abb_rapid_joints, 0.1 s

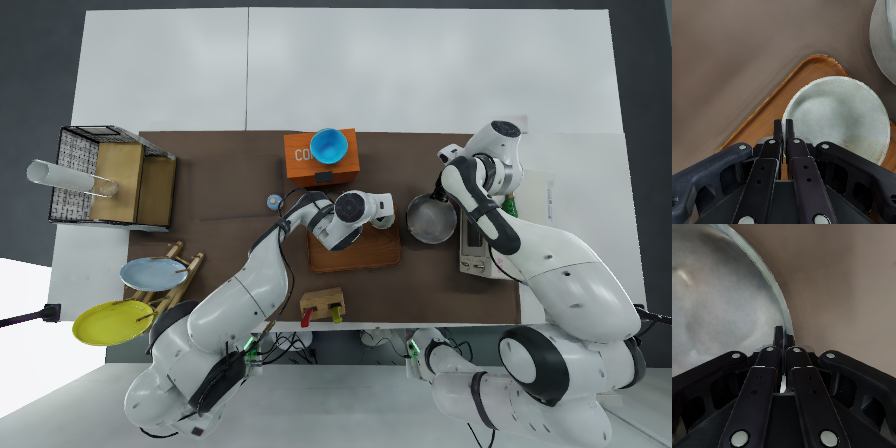R joints -10 30 11 -89 -1 104 -75, 620 -396 68, -26 7 -96, 94 -21 -27, 3. L joints -38 40 -17 -80 5 139 -7, 571 -154 78, 15 -32 -94, -65 -74 14, 5. Camera 435 -17 874, 9 0 -100, 0 -100 0
T_ROB_R: MoveAbsJ [-9.9,30.3,10.8,-89.1,-1.2,104.3,-74.5], vmax, fine, tool0;
T_ROB_R: g_MoveTo 3.3;
T_ROB_L: MoveAbsJ [-37.6,39.8,-17.0,-80.4,5.4,139.2,-6.5], vmax, fine, tool0;
T_ROB_L: g_MoveTo 5.3;

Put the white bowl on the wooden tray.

T_ROB_R: g_MoveTo 0.0;
T_ROB_L: MoveAbsJ [-37.8,41.9,-17.0,-79.9,5.9,141.4,-5.6], vmax, fine, tool0;
T_ROB_L: g_MoveTo 0.0;
